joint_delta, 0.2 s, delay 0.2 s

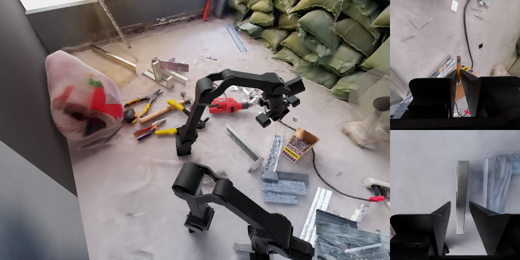R joints -34 81 47 -56 0 -19, 175 -286 45, 0 -1 -100, -26 -97 1, 36. L joints 0 107 90 -49 0 -105, 447 168 132, 41 1 -91, 88 26 40, 5. Camera -39 -348 825, 11 60 -79, 98 -18 0

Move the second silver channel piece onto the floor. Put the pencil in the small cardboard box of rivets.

R500500500500500500499 L433692764474505294495
